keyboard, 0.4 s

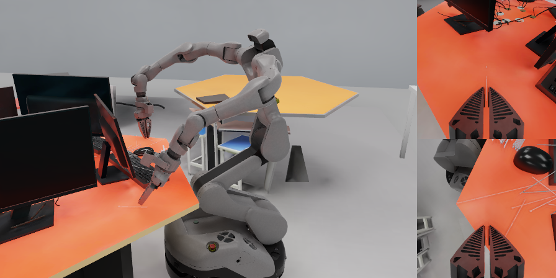R -373 796 2235, 8 99 -10, -77 0 -64, 10. L -270 782 1418, -55 84 2, 3 0 100, 11. Base. Camera 814, 0 34 94, 100 0 0

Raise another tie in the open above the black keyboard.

R> d2 f2 s1 x1 L> r4
